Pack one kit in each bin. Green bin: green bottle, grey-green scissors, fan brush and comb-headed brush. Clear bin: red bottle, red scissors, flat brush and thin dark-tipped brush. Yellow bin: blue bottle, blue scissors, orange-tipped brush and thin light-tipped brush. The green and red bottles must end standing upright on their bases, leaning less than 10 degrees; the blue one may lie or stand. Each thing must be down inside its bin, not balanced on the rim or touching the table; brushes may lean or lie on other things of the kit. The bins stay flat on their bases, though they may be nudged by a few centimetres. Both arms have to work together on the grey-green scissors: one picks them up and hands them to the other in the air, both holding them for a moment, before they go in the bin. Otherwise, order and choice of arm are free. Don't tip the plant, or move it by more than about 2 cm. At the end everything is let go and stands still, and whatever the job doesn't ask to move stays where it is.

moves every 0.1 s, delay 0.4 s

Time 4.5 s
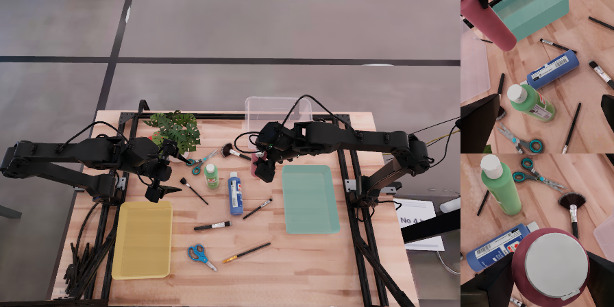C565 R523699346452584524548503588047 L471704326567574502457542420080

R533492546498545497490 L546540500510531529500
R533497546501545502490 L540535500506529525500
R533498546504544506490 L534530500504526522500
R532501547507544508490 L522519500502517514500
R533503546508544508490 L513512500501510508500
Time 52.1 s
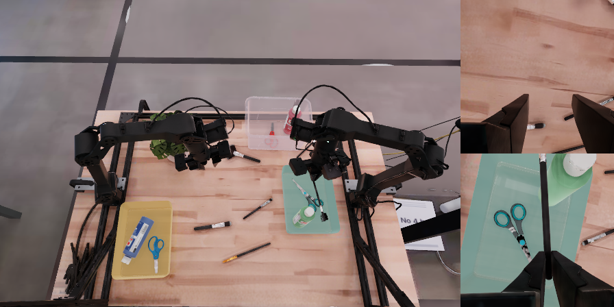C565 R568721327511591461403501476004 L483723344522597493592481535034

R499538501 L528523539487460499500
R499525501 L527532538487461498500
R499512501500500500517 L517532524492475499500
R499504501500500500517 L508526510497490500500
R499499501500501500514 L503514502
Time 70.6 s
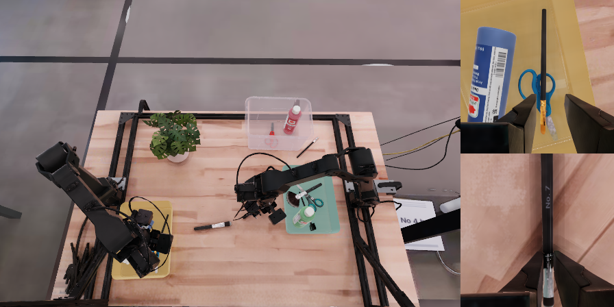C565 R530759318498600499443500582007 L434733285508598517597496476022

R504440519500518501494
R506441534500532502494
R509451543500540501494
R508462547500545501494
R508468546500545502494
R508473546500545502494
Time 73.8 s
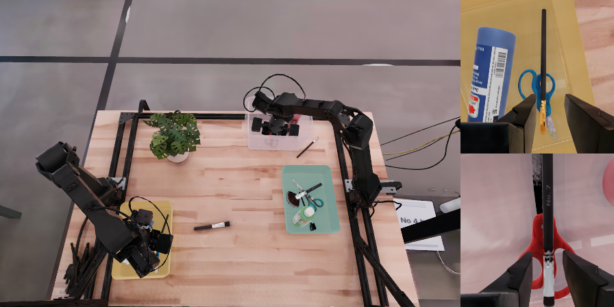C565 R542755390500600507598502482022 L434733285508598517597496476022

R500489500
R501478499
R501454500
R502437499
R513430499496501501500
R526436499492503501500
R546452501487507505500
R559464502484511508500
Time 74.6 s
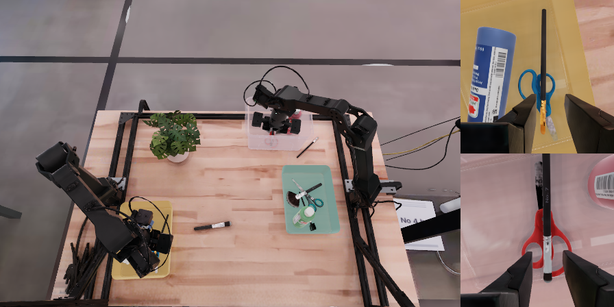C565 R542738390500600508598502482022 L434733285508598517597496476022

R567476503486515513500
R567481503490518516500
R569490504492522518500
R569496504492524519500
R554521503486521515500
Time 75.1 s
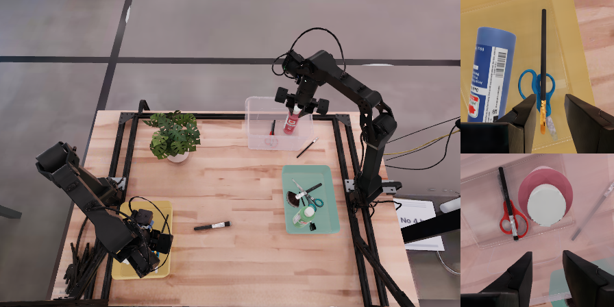C565 R566715391489599488594507466022 L434733285508598517597496476022

R538544501479517510500
R518562500485508505500
R506567501495503502500
R499552500
R499533500
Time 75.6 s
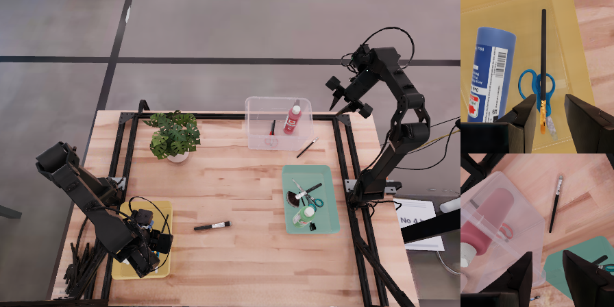C565 R596721393457588478571517431022 L434733285508598517597496476022

R500514500
R500505500
hold
hold
hold
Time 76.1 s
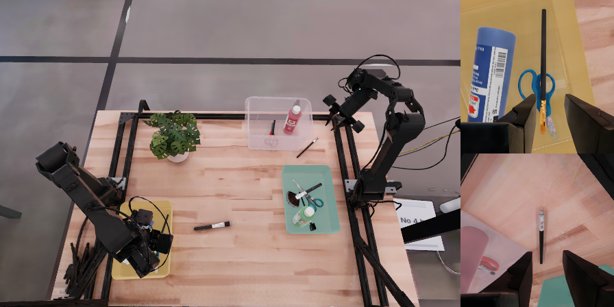C565 R597742393455586476569516429022 L434733285508598517597496476022

hold
R496506498
R493511496
R486523493
R480532490
R480532490
R484526492
R490517495
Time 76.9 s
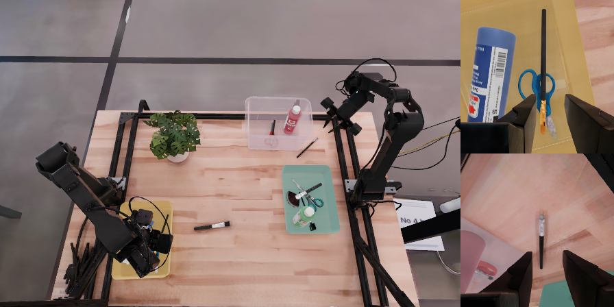C565 R595747391455586475568515429022 L434733285508598517597496476022

R493512496
R496506498500500500487
R499504499500500500487
R500502499500499500492
hold
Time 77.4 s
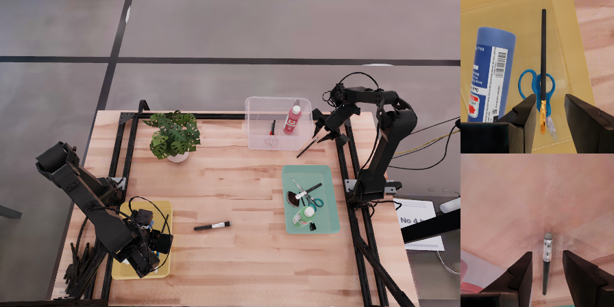C565 R587758388455586476568516429022 L434733285508598517597496476022

R500501500500500500490
R500501500500500500490
R500502500500500500495
R500501500499500500495
R500501500500500500495
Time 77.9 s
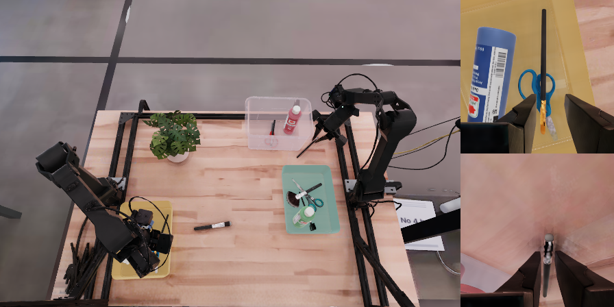C565 R587759387455586475569515429005 L434733285508598517597496476022

hold
hold
hold
hold
R504491498499501500495
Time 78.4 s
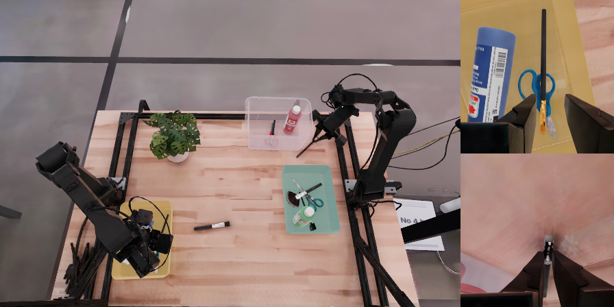C565 R587759387454586476568516429005 L434733285508598517597496476022

R506482496499502500495
R511459491501504500495
R514442487502504500495
R503436479510495500495
R489439473517484500495
R475450469523474501495
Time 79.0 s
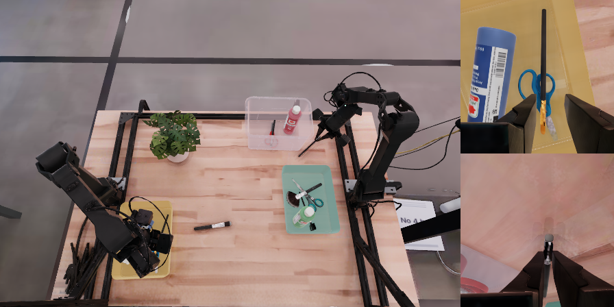C565 R589751386454586477567516427005 L434733285508598517597496476022

R469460468525469501495
R464470470526466503495
R464475471526465504495
R462478472525465506495
R461480472525465507495
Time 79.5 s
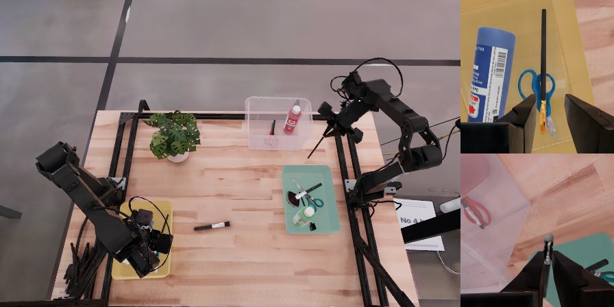C565 R583724373458590490584534457005 L434733285508598517597496476022

R460482472525466510495
R458483471525466511495
R455484470525467514495 L506500504497504498500
R453485469525468516495 L513500509494507497500
R450485467525470519495 L527498518490516490500
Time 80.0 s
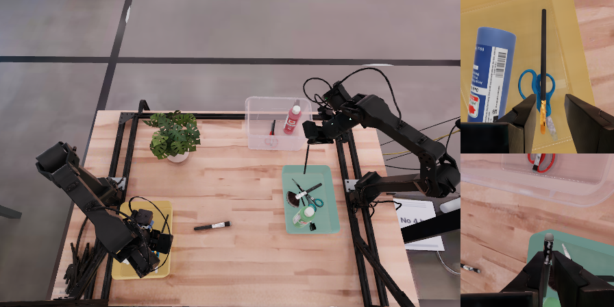C565 R563713358450587502583547530005 L434733285508598517597496476022

R448485466525472521495 L536497525488523483500
R446487464525475523495 L543496530493528476507
R444489463525477525495 L545495531498530471507
R447494464522481525495 L544494531506529468507
R451497468519485524495 L543494531512528465500
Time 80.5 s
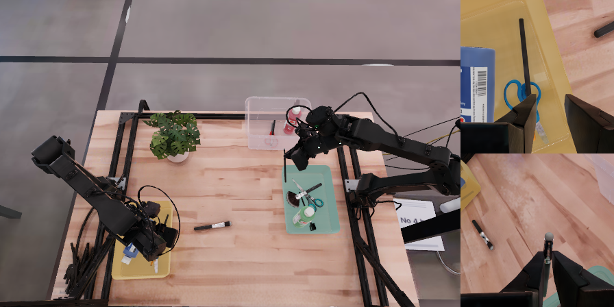C565 R539706342426567502537539585005 L444733292523597502589480459022

R457506471515489521495 L541494529519525465500
R460512474513491520495 L542494529523522466500
R472531482509494514495 L540495526527518469500
R481546488506497510495 L538497525528515471500
R492541494503499504495 L538498520528512474500
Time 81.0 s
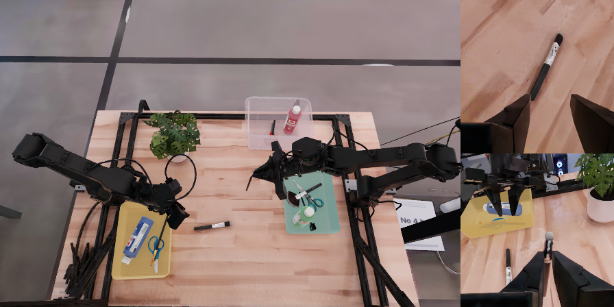C565 R513705325406532493496510599005 L466732308567573488537453420031

R498527498 L539499520528509476500
R499512500 L543505510518505485500
R500504500 L547511504509502492500
L538510499502501497500
L525507499
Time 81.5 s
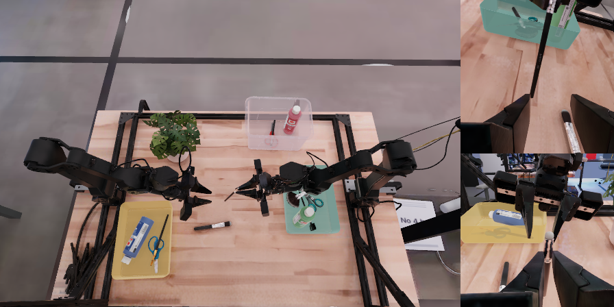C565 R505722319402519490490499599005 L487731320592538494498488401031

L512503499500501500468
L504501499500500500468
L501499499500500500481
L500500500500500500495
L500499501500500500495
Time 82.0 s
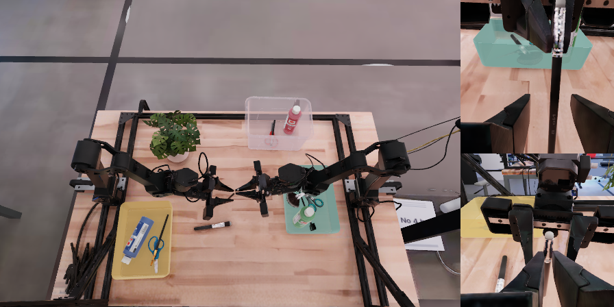C565 R505723319402519490490499599006 L503735321594532494495496400019

L500499500500500500495
hold
hold
hold
hold
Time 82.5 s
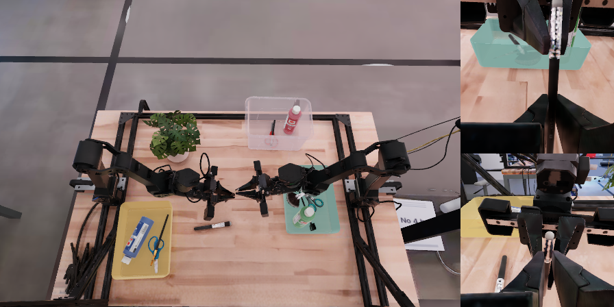C565 R505723319402519490490499599005 L503735321594533494495496400005

hold
hold
hold
hold
R500500501500500500516
R500500500500500500516
R500500499500500500513
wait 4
R512498502 L489497501
R523496503 L478493502
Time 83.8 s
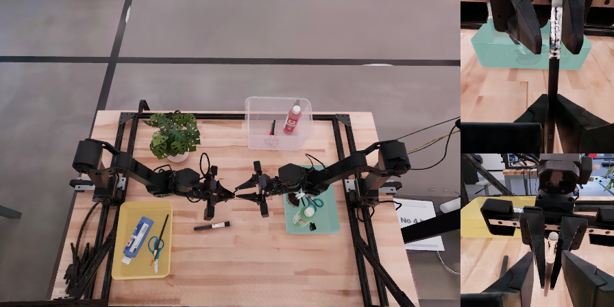C565 R505723319402519490489499599020 L503735321594533494495496400005

R524501498499500491500 L456490498495499504495
R520505491499499483500 L439487494490499508495
R504513485500498475506 L439493486482498515495
R489516482501498471506 L447499482478496519495
R479518479502498468512 L453504475474493525495
R477520478503497467509 L455506470472491529495
R475521477505497466507 L457508467473487533495
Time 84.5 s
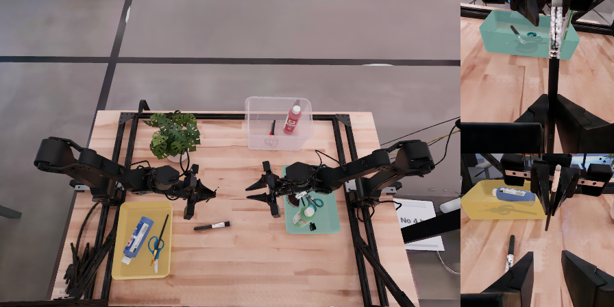C565 R514724317408538488488502599023 L481730319591541492498484401005

R475520478506498466500 L458510465475485535495
R477518480507498470500 L459513463481481537495
R480517481506498473500 L459516462486479539495
R486512487505499481500 L457522460495476538495
R492507493503500488500 L457527461501474536495
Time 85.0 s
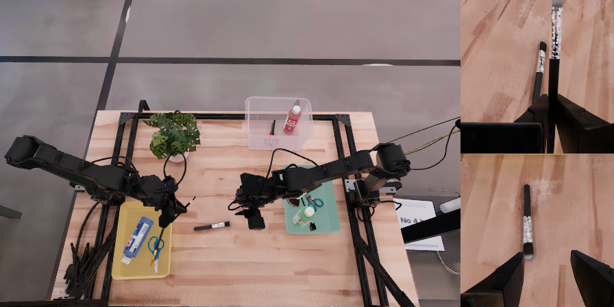C565 R502734305445583489485503599036 L458733304563575480535450421005

R496503497501500494500 L468539471505480525495
L480547482505486515495
L490540491503495507495
L497528497
L501513500500500500516
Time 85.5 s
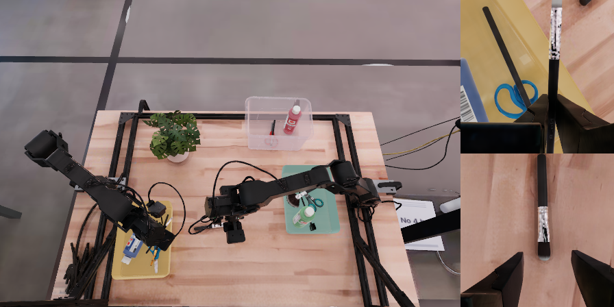C565 R495739300472596495484500599036 L437744285516598490585481451005

L500504500500500500516
L500500500500500500513
L500500500
L498500502
L498502501
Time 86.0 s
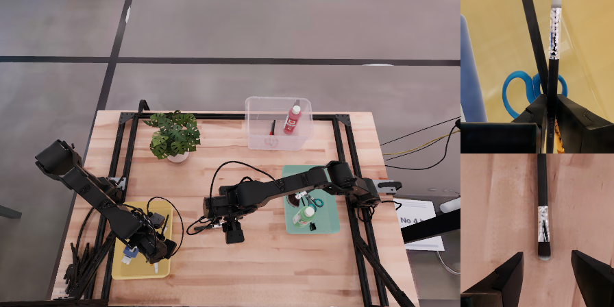C565 R495739300472596495484500599036 L434756283510599494588489455019

hold
hold
R498507500 L500491500
R495512499 L500483500
R492527499 L500461499500500500530
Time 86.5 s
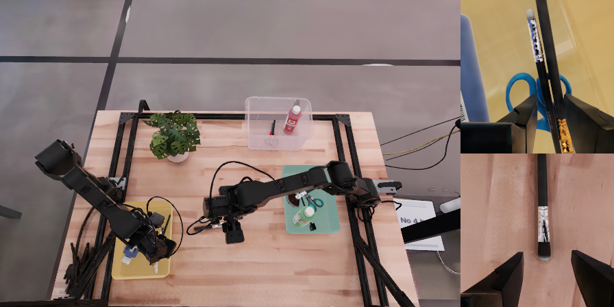C565 R495739300472596495484500599036 L434756283511599493588487455021

R489538499 L500445500501500500530
R490538499 L500435500500500500540
R492532499 L498436501500499501532
R494521499 L499439500500499500520
R496515499 L499443500500500500506
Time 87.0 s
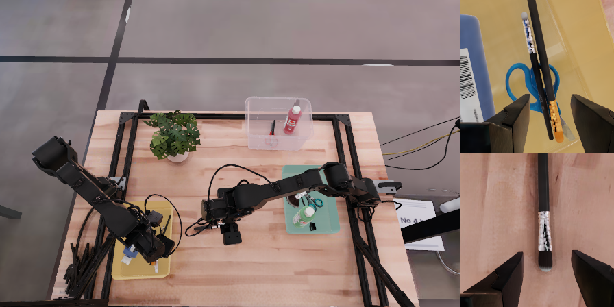C565 R492749299472596495484500599036 L434742283511599494588488455048

R498507500500500500464 L500459500
R499502500500500501464 L500474500
R500500500500500500477 L500490500
R500500500500500500487 L500496500
R500500500500500500487
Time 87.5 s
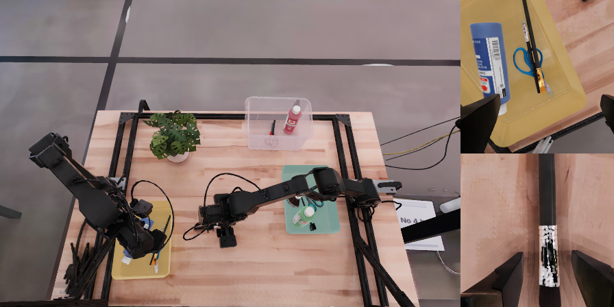C565 R489759299472596495484500599023 L434713283511599494589487456079

R500501500500500500487
hold
R501490500
R501479500
R502455501500501500490
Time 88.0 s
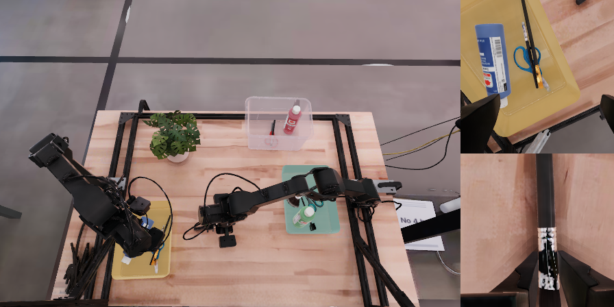C565 R489759299472596495484500599014 L435711283511599494589488456079

R503437503
R511433517499508499490
R519439529499515497490
R528452543498523495490
R533461550498527494490
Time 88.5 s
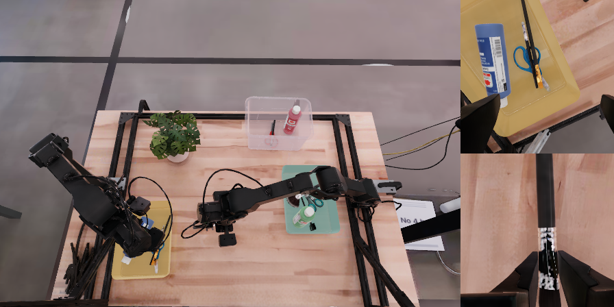C565 R490744299473596495484500599014 L435711283511599494589488456079

R536473557498531494490
R537479559498534494490
R538486560498536494490
R539489561499536494490
R539492561499537494490
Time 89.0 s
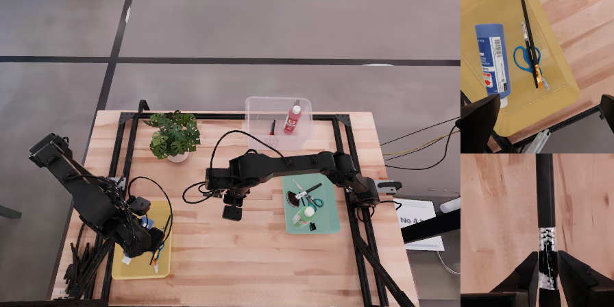C565 R503720320480598503523502597014 L435711283511599494589488455079

R539494561499539494490
R539497561499540496490
R539498561500540497490
R539502561501541498490
R539505561501541499490
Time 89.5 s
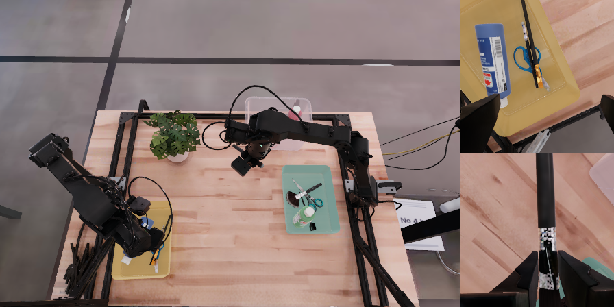C565 R522715351495599509578498563014 L435711283511599494589488455079

R534521554499536495490
R529535547497531492490
R515554525497517494490
R504565508499505498490
R497564500
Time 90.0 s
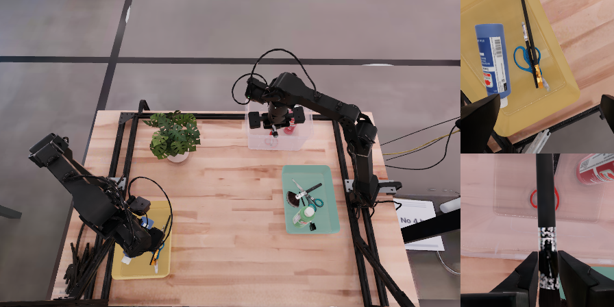C565 R541718382508599509600492498014 L435711283511599494589488455079

R498556501
R499539502
R499525501
R499511501501500501516
R500503501500500501516
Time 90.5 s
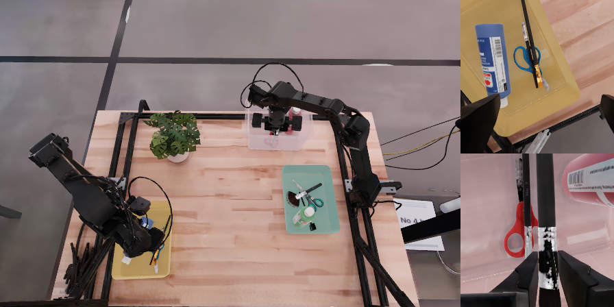C565 R545747388515599505598486484014 L435711283511599494589488455079

R499500501500500500513
hold
hold
hold
hold
